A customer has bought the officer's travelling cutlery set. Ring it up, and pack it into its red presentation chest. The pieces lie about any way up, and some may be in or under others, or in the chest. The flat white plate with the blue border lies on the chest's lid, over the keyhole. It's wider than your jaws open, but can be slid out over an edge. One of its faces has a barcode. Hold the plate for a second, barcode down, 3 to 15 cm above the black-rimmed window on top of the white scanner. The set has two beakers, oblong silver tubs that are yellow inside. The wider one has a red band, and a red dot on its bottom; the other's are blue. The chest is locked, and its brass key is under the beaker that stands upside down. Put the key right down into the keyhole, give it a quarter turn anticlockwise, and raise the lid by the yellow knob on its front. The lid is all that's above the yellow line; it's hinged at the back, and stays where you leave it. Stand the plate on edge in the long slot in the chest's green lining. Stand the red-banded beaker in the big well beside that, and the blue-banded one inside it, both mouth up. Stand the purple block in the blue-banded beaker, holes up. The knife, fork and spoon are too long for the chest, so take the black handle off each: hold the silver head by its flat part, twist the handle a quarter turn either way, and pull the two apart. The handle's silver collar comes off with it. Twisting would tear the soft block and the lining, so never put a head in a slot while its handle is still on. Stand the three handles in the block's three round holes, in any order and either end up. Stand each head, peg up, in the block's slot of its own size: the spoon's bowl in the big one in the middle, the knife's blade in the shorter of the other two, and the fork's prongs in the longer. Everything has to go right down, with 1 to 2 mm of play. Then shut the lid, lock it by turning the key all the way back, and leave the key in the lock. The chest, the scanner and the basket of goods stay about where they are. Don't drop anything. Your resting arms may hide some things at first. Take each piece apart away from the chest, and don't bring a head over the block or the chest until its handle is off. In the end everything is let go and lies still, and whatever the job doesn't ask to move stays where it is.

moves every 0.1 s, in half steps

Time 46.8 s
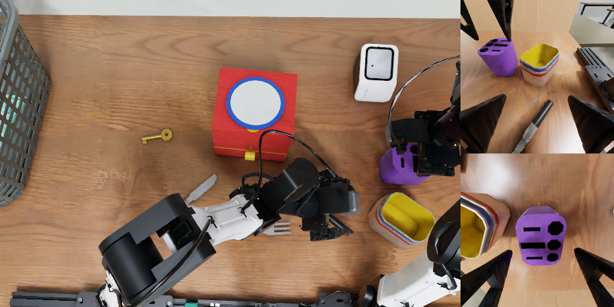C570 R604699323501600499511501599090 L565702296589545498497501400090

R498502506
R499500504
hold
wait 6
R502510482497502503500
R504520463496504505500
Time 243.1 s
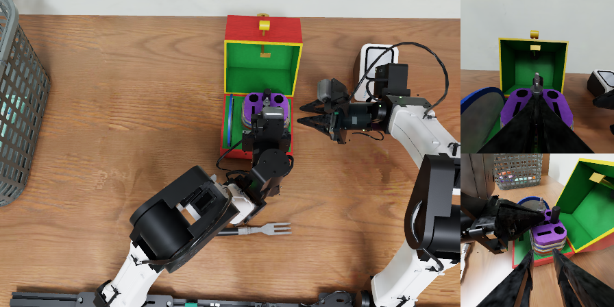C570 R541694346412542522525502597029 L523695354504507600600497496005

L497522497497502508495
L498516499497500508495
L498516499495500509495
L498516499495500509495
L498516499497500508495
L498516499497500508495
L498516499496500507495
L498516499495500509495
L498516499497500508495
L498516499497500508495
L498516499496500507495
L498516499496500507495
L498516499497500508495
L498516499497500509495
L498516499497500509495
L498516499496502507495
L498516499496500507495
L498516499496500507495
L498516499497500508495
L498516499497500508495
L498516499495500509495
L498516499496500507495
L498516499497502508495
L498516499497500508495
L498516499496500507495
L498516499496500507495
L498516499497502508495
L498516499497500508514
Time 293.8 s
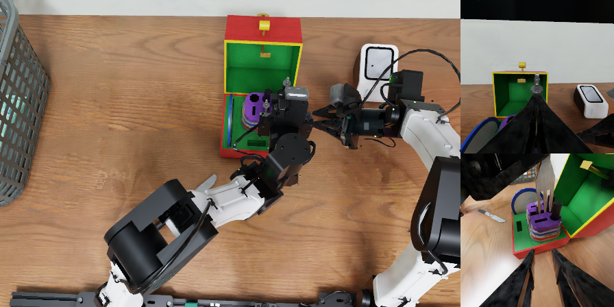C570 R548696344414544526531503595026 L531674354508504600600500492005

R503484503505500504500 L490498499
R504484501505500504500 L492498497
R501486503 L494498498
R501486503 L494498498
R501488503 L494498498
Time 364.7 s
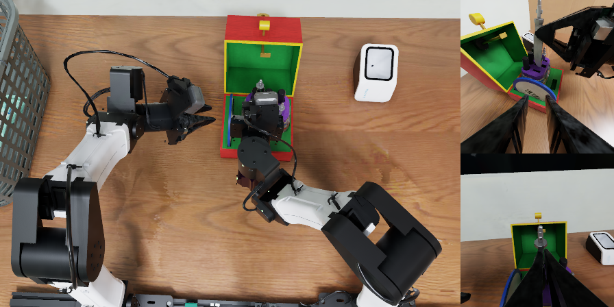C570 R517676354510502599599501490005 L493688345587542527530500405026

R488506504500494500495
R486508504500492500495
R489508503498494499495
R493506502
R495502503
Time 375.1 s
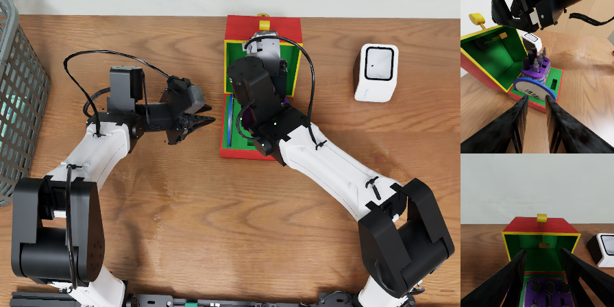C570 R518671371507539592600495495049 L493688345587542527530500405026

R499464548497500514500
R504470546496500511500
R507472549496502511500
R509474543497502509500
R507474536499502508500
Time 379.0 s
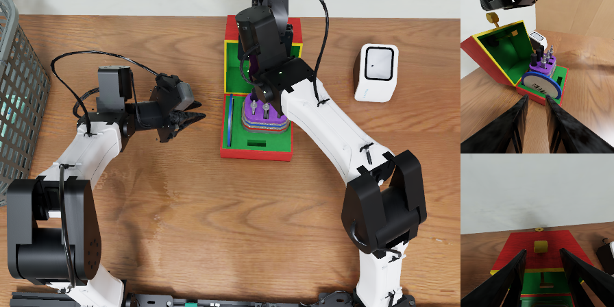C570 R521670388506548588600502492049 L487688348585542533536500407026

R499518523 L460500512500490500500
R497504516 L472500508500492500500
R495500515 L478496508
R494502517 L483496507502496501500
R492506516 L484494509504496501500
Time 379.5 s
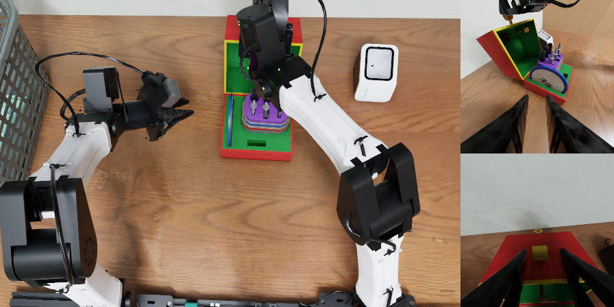C570 R521672391507548588600502491049 L481688350583542537541500409026

R493510515 L485490512
R493510515 L485490514504496501500
R494504511 L490490511
R494500506 L496494507
R493496502 L499498502502500501500
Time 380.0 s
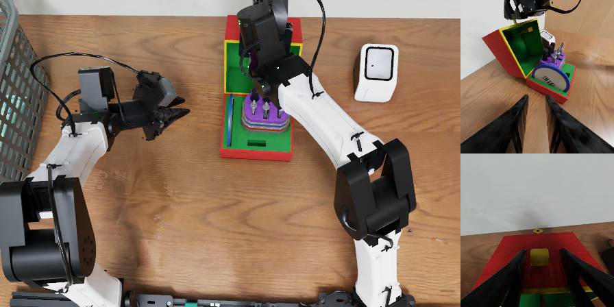C570 R522674393507548588600502491049 L479688350582542539543500410026

R492496499
R492496499
R494496500
R494498500
R492498499
R494498500
R494498500
R492498499
R492498499
R494498500
R494498500
R494498500
R494498500
R492498499
R494500498
R496500499
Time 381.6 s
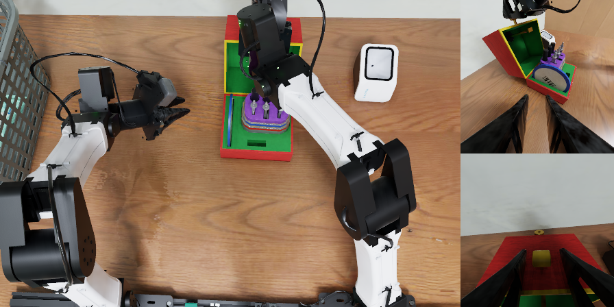C570 R521673393506547588600502492049 L479688350582542539543500410026

hold
hold
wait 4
R499502497500500500495
R499502497498500499495
R499502497498500499491
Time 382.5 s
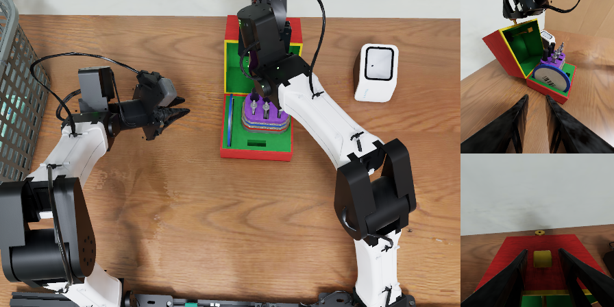C570 R521673393505547588600502493044 L479688350582542539543500410026

R499502497498500499491
R499502497498500499491
R499502497498500499491
R499502497498500499491
R499502497498500499491
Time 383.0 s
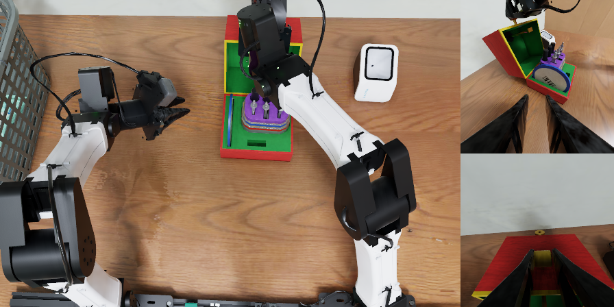C570 R521674393506547588600502493026 L479688350582542539543500410026

R499500497500500500491
R498500499500500500491
R498500499500500500491
R498500499500500500495
R500500500500500500495
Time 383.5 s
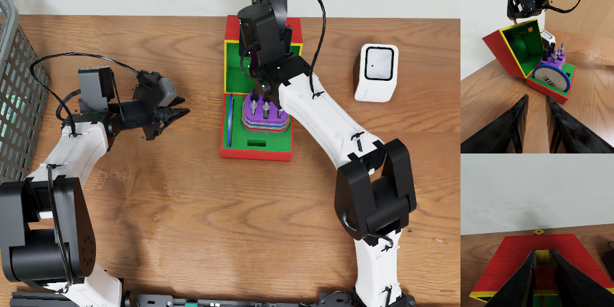C570 R521674393506547588600501493022 L479688350582542539543500410026

R495506477496498499495
R487514456491496495506
R492508442489496494500
R492502430489498496500
R491500425491498497500
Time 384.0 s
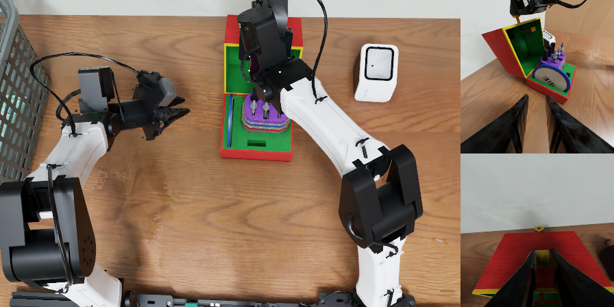C570 R521672389505548588600501493022 L479688350582542539543500410026

R491502421491498497500
R493506415491498497500
R491510413489498496500
R493516409489498496500
R493520407489498496500
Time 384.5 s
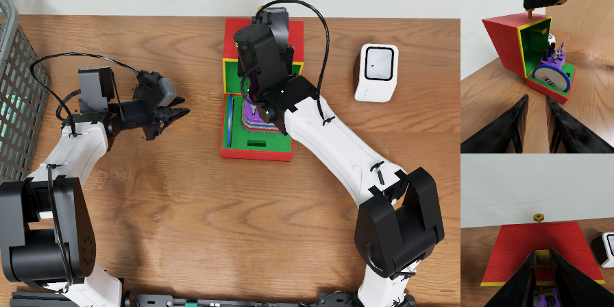C570 R520668376505549587600501493022 L479688350582542539543500410026

R494526403489498496500
R494532403489498496500
R495540401489498496500
R497546402487500494500
R497552402487500494500
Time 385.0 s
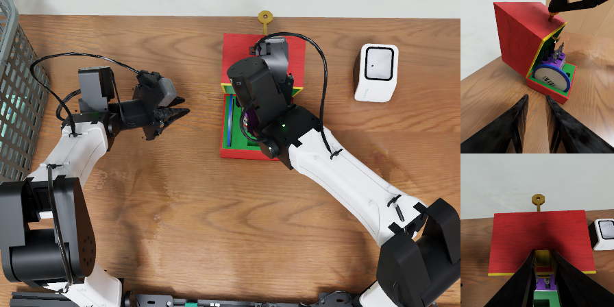C570 R519669360505551586600501493022 L479688350582542539543500410026

R498556406489500496500
R499564407491500495500
R501570410491500495500
R501574414491500495500
R503576421491500495500
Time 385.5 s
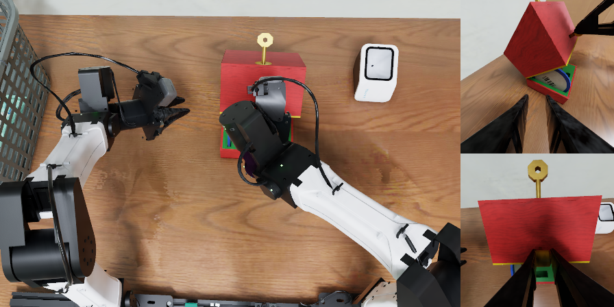C570 R518677344505553585600501493022 L479688350582542539543500410026

R504578425491500495500
R506580430491500495500
R508582437492500493500
R509580442494500494500
R511582449494500492500
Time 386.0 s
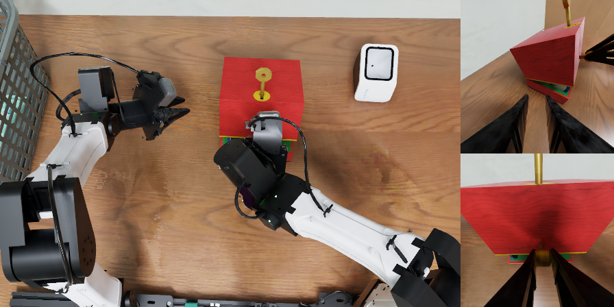C570 R517690333505556583600501494022 L479688351582542539543500410026

R511582453492500491500
R514578458494500492500
R515574461495500490500
R516570463495500490500
R516566465495502490500
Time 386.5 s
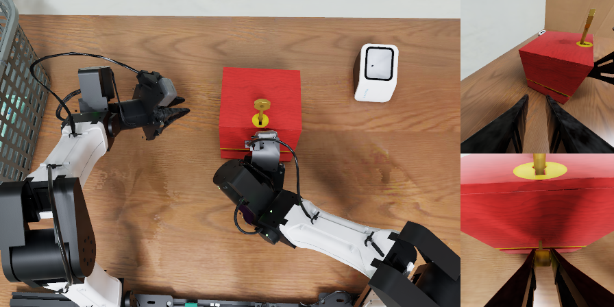C570 R517702329504558582600501494022 L479688351582542539543500410026

R517562468497502491500
R518558470497500491500
R520546473497500491500
R511530485496502494500
R503514497496502501500
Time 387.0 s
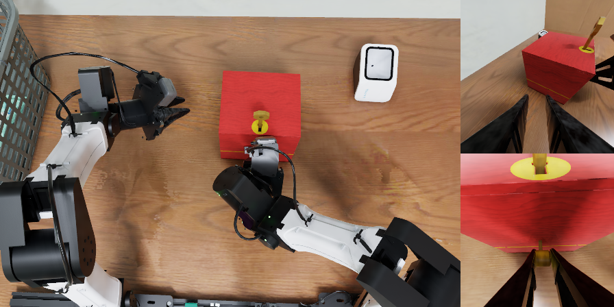C570 R517704328505556583600501494022 L479688351582542539543500410026

R501514496
R501516496
R501516496
R501516496
R501516496
R501516496
R501516496
R501516496
R501516496496502499523
R501516496496502501523
R501506498499502502512
R500494500
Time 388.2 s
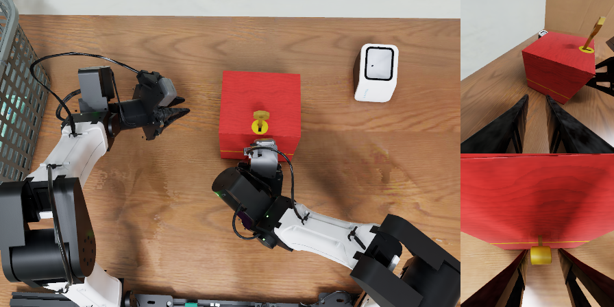C570 R517707327505558581600500494044 L479688351582542539543500410026

R502494501
R502492501
R501472479
R498452457506502502500
R505426453494482494500
R514404465483464488500
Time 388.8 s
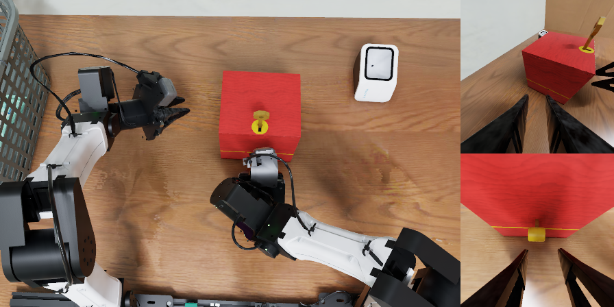C570 R519705319505564576600492500044 L479688351582542539543500410026

R513396492482436490500
R503398516484412499500
R499402515492394497500
R489404503501380496500
R478404497504374499500
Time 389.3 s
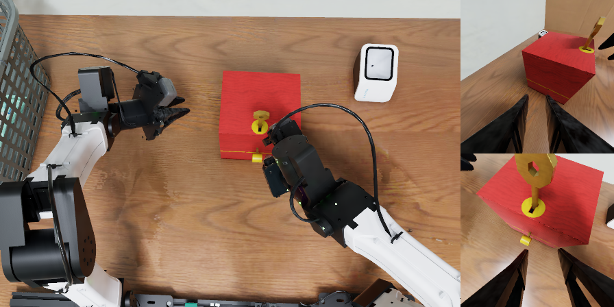C570 R526687323473573563589493545044 L479688351582542539543500410026

R476402496503374503500
R472402497501374504500
R466408499501374504500
R466414508505382510500
R471412518513392519500
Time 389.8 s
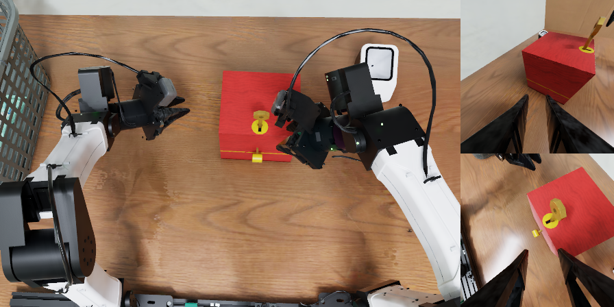C570 R528673324444580521542506590044 L479688351582542539543500410026

R472420539519410525500
R473432556522424528500
R470460564523448525490
R470480564521468520490
R478486535515482513494
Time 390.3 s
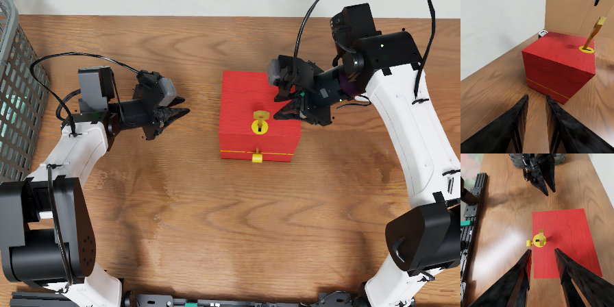C570 R524666336432573503508503600035 L479688351582542539543500410026

R487484513509490509500
R492484499506494508500
R492484497504496508500
R494484498504496506500
R494486498503496505500
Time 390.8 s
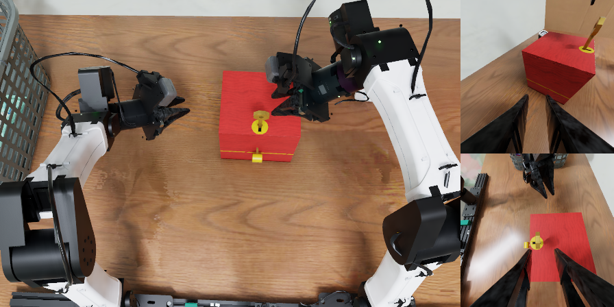C570 R523666337431572503506501600034 L479688351582542539543500410026

R494486498503496505500
R494488498503496505500
R494492498503496505500
R494492498503498505500
R495492496501498504500
R495492496500498506500
R495492496501498504500
R495492496501498504500
R495492496501498504500
R495492496501498504500
R495492496501498504500
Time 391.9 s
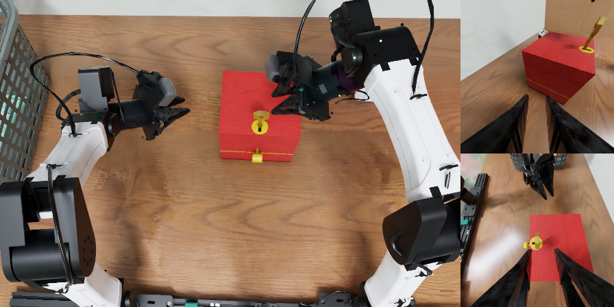C570 R523665337431572503505501600034 L479688351582542539543500410026

R495492496
R497494497
R499496497
R499496497
hold
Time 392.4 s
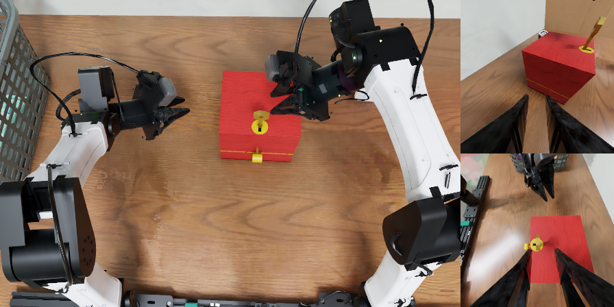C570 R523665337430571503505501600034 L479688351582542539543500410026

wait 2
R494512487497498501500
R485528474496496501500
R485536474
R483532475
R482522484
R482522485501502498500
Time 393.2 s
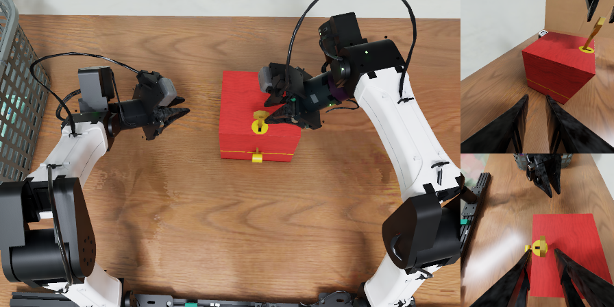C570 R520672336429571500502502600034 L479688351582542539543500410026

R488516485
R490518486
R491516489
R491516489
R496500499503504499500
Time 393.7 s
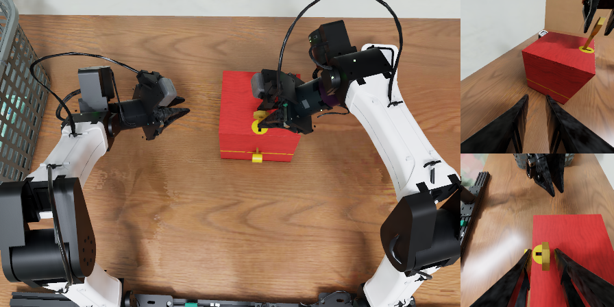C570 R517676335429570500502503600034 L479688351582542539543500410026

R503484509506506500500
R505482510506506500500
R504482508506506500500
R502482507506504500500
R503484505506504500500
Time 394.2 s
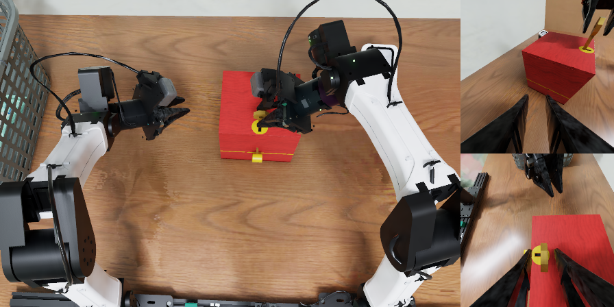C570 R517676336429570500503503600034 L479688351582542539543500410026

R503484505507504498500
R503484503507504498500
R503484503507504498500
R503484505507504498500
R505484504507504498500
R505484504507504498500
R504484506507504498500
R503484503507504498500
R503484503507504498500
R505484504507504498500
R505484504507504498500
R505484504507502498500
R505484504507502498500
R503484503507502498500
R503484503507502498500
R503484503507502498500
R503484503507502498500
R503484505507502498500
R505484504507502498500
R503484503506502500500
R503488503
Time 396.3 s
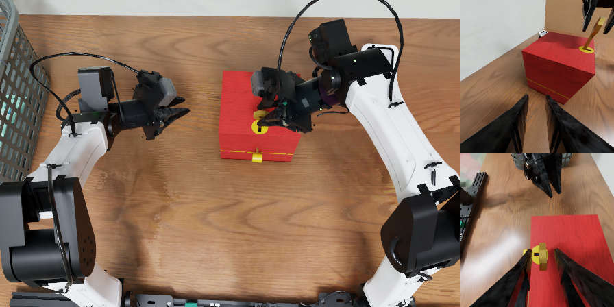C570 R517675336429570501504502600034 L479688351582542539543500410026

R501490503
R501490503
R501490503
R501490503
R501490503
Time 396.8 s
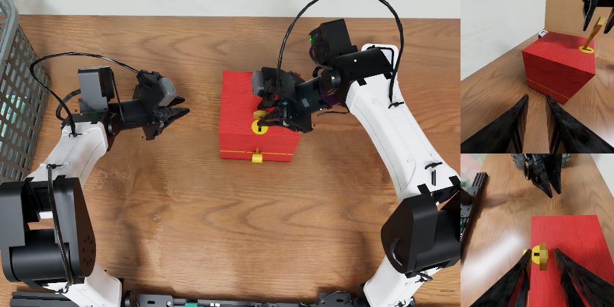C570 R517675336429570501504502600034 L479688351582542539543500410026

R501490503
R501492503
R501492503
R501492503
R501492503
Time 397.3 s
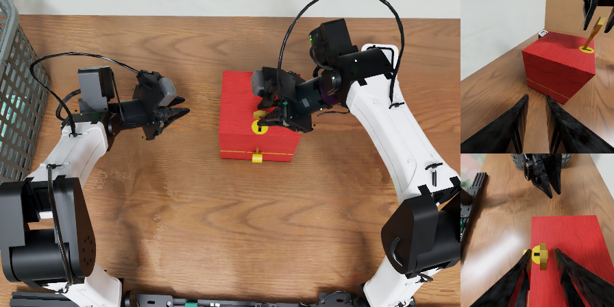C570 R517675336429570502504502600034 L479688351582542539543500410026

R501492503503502499466
R501492503503502499466
R499494502502502501490
R500494500500502500493
R501494498500502500493
R501494498500502500493
R497510489496506499493
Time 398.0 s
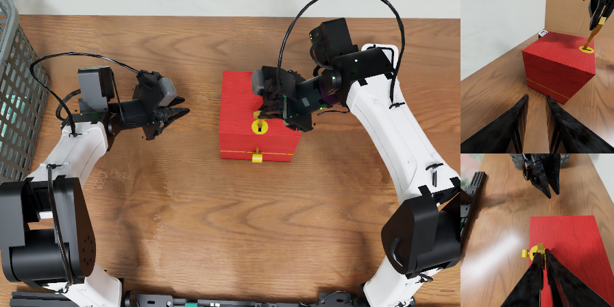C570 R517674337429570503505500600008 L479688351582542539543500410026

R495526477491510497493
R499528478491518497493
R498528480489522496493
R500528481487526496493
R501528484486530497493
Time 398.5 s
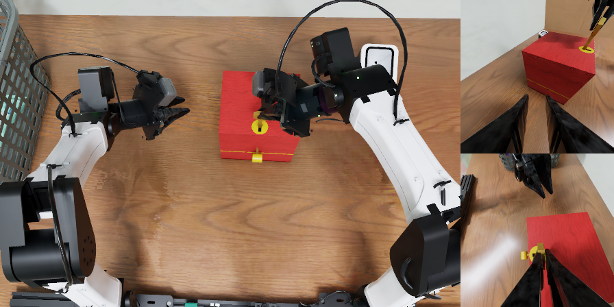C570 R517675336430570513516498599008 L479688351582542539543500410026

R501528484486534497493
R501530484484538497493
R503530484484542497493
R503532484484546497493
R504532487484552497493
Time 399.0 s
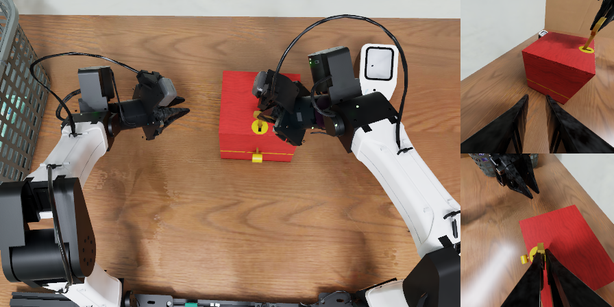C570 R517675336435569531539496592008 L479688351582542539543500410026

R506534487482556498493
R506534487484562499493
R508534488484566499493
R510534489484574499493
R512536489485582501493
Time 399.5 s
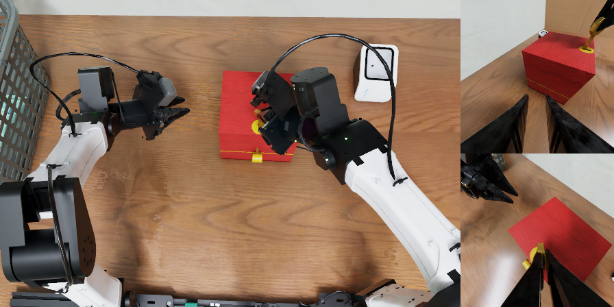C570 R517675337452570553571496570008 L479688351582542539543500410026

R508522494488588504493
R506508502492592506493
R506508500494586506493
R506508500496580507493
R506508502497570508493
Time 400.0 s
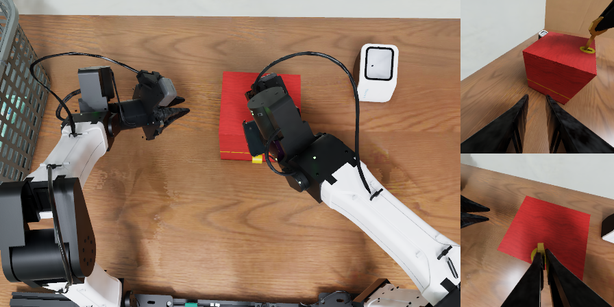C570 R517674337483571569596498527008 L479688351582542539543500410026

R506508500498564506493
R506508500499556504493
R503508499501550503493
R503508497502544501493
R501508496502540501493
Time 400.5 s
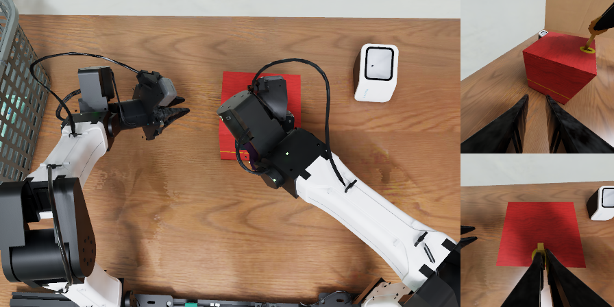C570 R518674338503571571600500495008 L479688351582542539543500410026

R501508496501534498493
R501508498503530499493
R504504499503522499493
R510500501504516499493
R511502504503514499493
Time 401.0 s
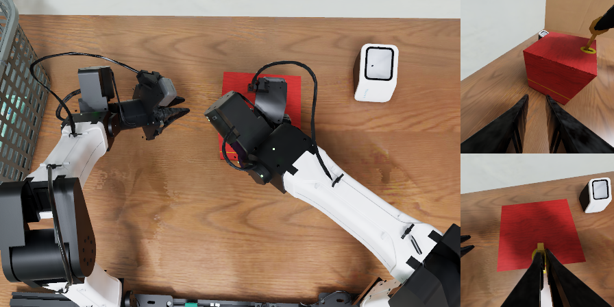C570 R518674337510571569599501484008 L479688351582542539543500410026

R509502503503512497493
R509502503503512497493
R509502503503510497493
R509502503503510497493
R509502503503510497493
R509502503503510497493
R509502503503510497493
R509502503503510497523
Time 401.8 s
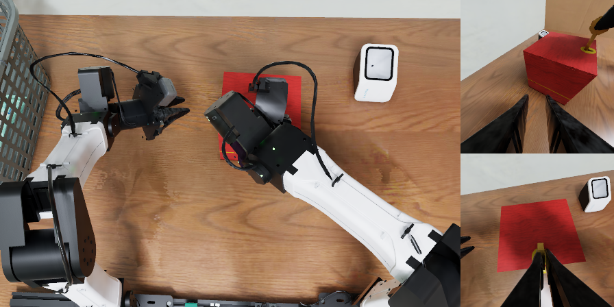C570 R518674337511571569598502482011 L479688351582542539543500410026

R509502503503508497523
R507502504503506497515
R501506503
R497506501
R497508501497496495500
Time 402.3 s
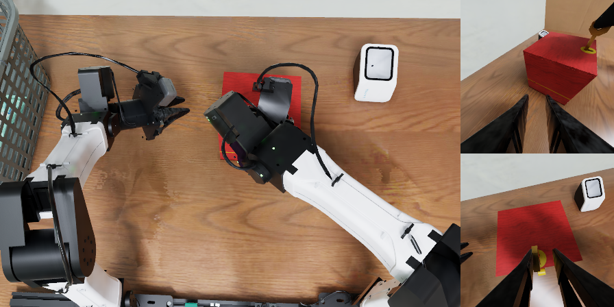C570 R520673338514570570597503477029 L479688351582542539543500410026

R495488490497496495500
R492470478498496493500
R492442460
R500422443
R512428445
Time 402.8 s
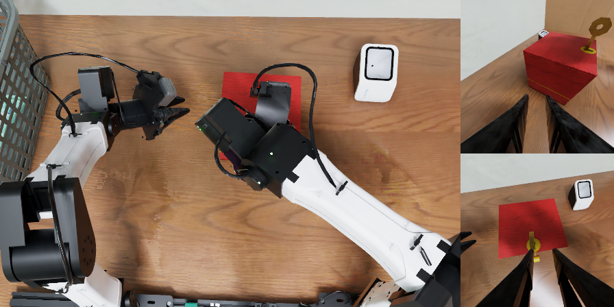C570 R520666330517572567598497478029 L479688351582542539543500410026

R519438456508498507500
R522460465505498504500
R518478470
R515490475
R511494480
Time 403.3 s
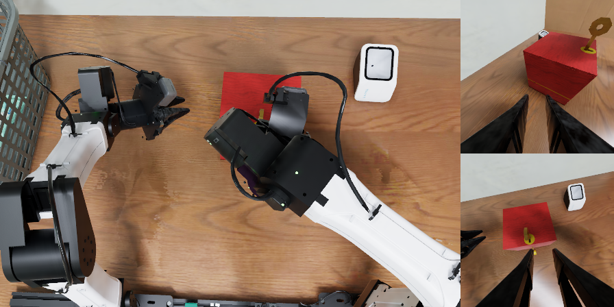C570 R523658323515570570597502477029 L479688351582542539543500410026

R513494481
R513496481
R513498481
R511498480
R510502482499496496500
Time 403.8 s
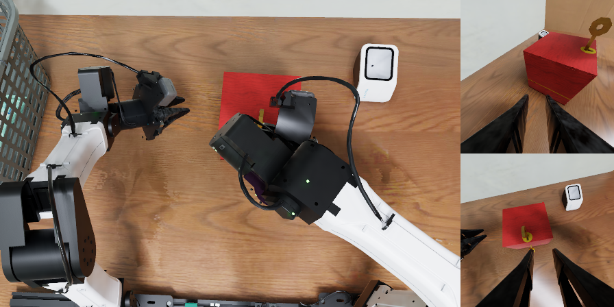C570 R525655321514570570597503477029 L479688351582542539543500410026

R508504488499496496500
R507508492497496495500
R507512492496496492500
R504512493496496492500
R504512495498496493500
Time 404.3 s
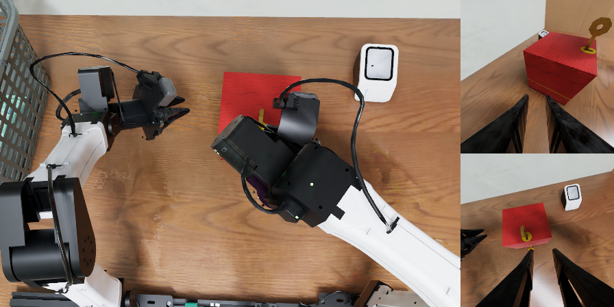C570 R526655320515570570597503477029 L479688351582542539543500410026

R502512494497496495500
R502512494497496495500
R502512494497494495500
R502512494498494493500
R502512494496494492500
